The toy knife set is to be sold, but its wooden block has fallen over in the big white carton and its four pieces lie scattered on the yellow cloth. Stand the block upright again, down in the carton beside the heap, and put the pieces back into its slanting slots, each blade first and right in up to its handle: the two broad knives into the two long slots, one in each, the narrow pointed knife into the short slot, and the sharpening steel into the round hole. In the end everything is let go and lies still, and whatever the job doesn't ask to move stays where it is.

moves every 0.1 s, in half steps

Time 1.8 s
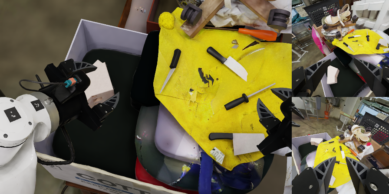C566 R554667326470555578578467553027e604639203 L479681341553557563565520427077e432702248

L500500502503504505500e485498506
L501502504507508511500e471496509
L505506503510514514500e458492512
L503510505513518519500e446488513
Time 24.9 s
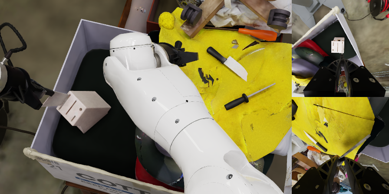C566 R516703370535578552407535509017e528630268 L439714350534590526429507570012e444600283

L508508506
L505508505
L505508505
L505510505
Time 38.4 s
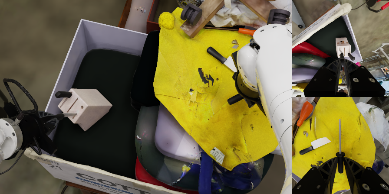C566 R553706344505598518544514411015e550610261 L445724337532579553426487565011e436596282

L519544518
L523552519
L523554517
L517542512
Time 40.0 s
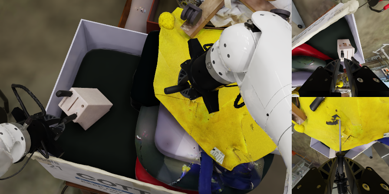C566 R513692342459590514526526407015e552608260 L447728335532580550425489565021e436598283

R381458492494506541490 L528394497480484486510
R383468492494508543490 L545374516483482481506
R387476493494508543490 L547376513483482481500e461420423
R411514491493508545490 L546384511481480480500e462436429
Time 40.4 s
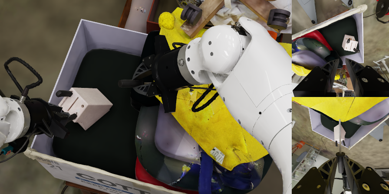C566 R489685341433573514512529405015e553613261 L454707335534585540416509553028e430582269

R433548494493508547490 L550386512480480478500
R455582493491510547490 L557408513474478478500
R462592495492510549490 L563430513469474475500
R483560498495506528490 L568454510464470472500
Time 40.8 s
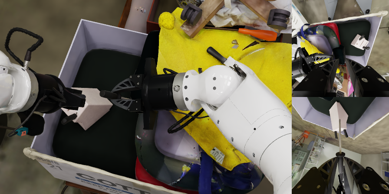C566 R479700339414548515497525403015e556629264 L466690336543586528411534531028e427576263

R498524500498504507490 L572470507460468471500
R502494508 L542488504477482483500
L511500503495496497500e489506507
Le488504503
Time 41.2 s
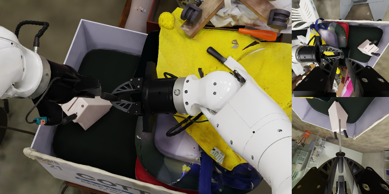C566 R479700340413547516495525403015e556632264 L473688336548585521413546516028e427578265

hold
hold
hold
L506520509
L514538515502500500500
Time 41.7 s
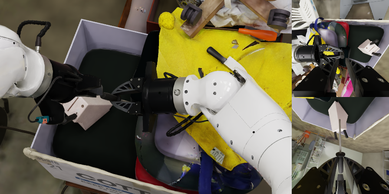C566 R479700340413547516495525403015e556632264 L474690338549585522413546516028e427579267

L517542512
L516534506
L516528506
L516528506
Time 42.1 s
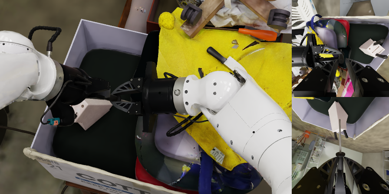C566 R479701340413547516495525403015e556632264 L477696340549585522413546516028e429583271

L509518504500502500472
L502506500500500500472e493506506
L498502500500500500485
L496502501500500500486
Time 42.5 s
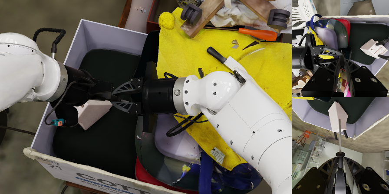C566 R479701340413547516495525403015e556632264 L479698340550584521413547517015e429584273

L496502501500500502486
L496502501500500502486
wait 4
R500498500500500500519
R500498500500500500519
R500498502500500500514
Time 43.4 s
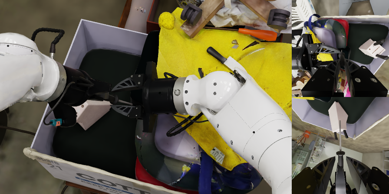C566 R479701340413547516495525403031e557632264 L477698340548585521412545517015e429585273

L508496500
R518490498 L506496501
R537480493 L506498499
R560468492
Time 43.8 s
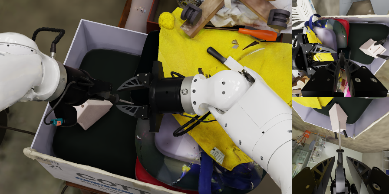C566 R484698339413547516495525403032e560629262 L478698340549585522413546517015e428584272

R567466488
R590480523497524478495 L454496480517520510490
R608496556494548458495 L408494461534540522490
R612496563495552454500 L383488452537544526490
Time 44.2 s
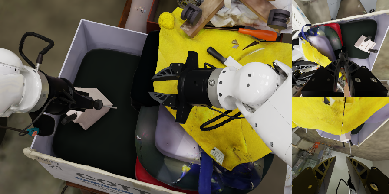C566 R503694346430563533477525406028e565617258 L466698335544586526415532541015e425580267

R611506559492552452500 L388484453537544526490e453462442
R609514560492554452500 L393490458537542524490e458470446
R605518559493552454500 L404494460534538521490
R606530556492552452500 L446518480520524516490
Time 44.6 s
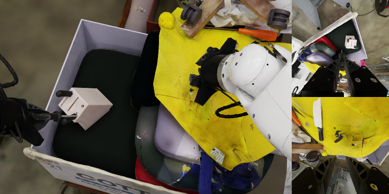C566 R528698359473583549450532419028e559610258 L446697327539585536429504570015e419576260

R607532560494554452500 L484540504510510508490
R576540551495540464500 L513558518
R550546545496524476500 L524566521
R527530526499512488500 L517542512
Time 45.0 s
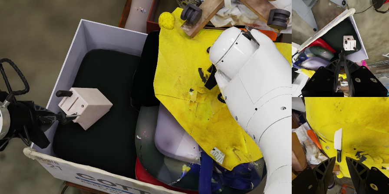C566 R542706368506587548439542432028e549617264 L448707331539584537431500572015e420581267

R506508509 L504516499
R503498503
hold
hold
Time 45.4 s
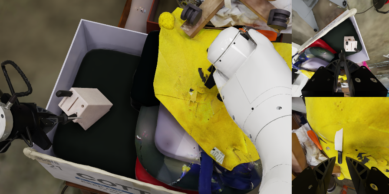C566 R543707369507587549439542433028e548619265 L448708330539585537431500572015e420582269

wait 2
R501520512510498500500 L488510528498502500490
R501540522518498500500 L480522552496504501490
R498544511509498502500 L479528550
R499528506 L486528536
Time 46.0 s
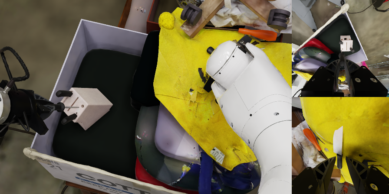C566 R543713373506583556440548436028e549623265 L445711340539585535432501573015e419587273

R503512514 L494522518
R500518510 L501514504
R499516502500500498472 L504508499
R497514497498500499472 L504506501
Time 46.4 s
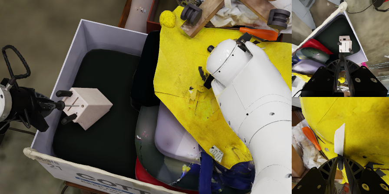C566 R544714375507582557440549437014e548627266 L445714341539585535432501574015e419590276

R499508496498500500487 L502504500
R499506496500500500487
R499506496500498500487
R499506494
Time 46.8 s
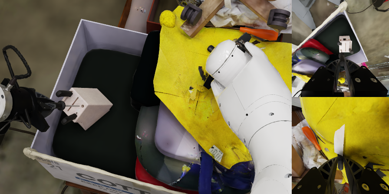C566 R544714375507582557440549437014e548627266 L445714341539585535432501574015e419590276

R499498496
R499492496
R500478498
R500464500
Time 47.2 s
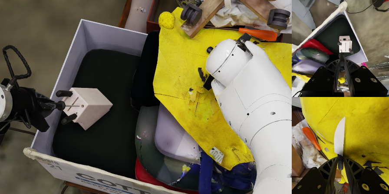C566 R543712374506583556440548436014e548625266 L445714341539585535432501574015e419590276

R501456506
R501458506
R501474504
R501486504
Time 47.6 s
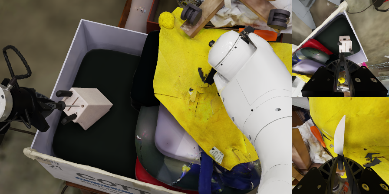C566 R544707374507583556441548436014e548621265 L445714341539585535432501574015e419590276

R500494502
R501494504
R501492506
R501494504
R501494504
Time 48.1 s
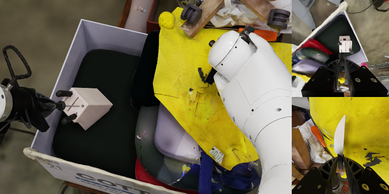C566 R544706374507582556440549436014e548621265 L445714341539585535432501574015e419590276

hold
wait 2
L505504503
L507508504
L508508506
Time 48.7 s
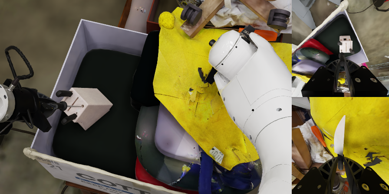C566 R544706374507582557440549436014e548621265 L446715342539585535432501573015e420591277

L506508507
L505508505
L503506503
L503508505
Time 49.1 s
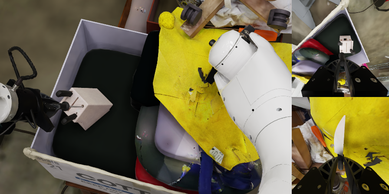C566 R544706374507582557440549436014e548621265 L447717342539585534432501573015e420592278

L506510509
L505506505
L503502503
hold
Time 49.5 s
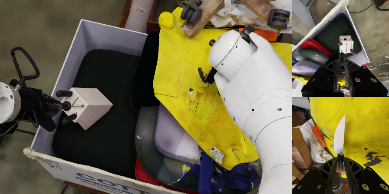C566 R544706374506582557440549436014e548621265 L448718343539585534432501573015e421593279

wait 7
L503506503
L506514507
L513532511
L521546518
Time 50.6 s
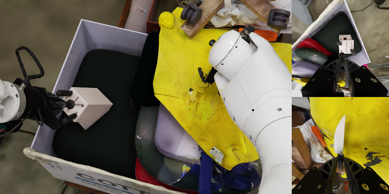C566 R544706374506582557440549436014e548621265 L450722346539585535432501573015e422597281

L523554517
L523554517
L515542511
L510530506
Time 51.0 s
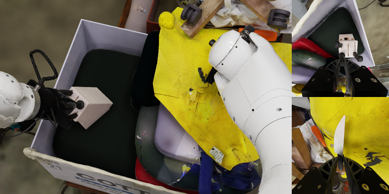C566 R544706374506582557440549436014e548621265 L454730349539585535432501574015e424605286

L505516503
L502506500
L500502500500498502514
L500500500500498502509
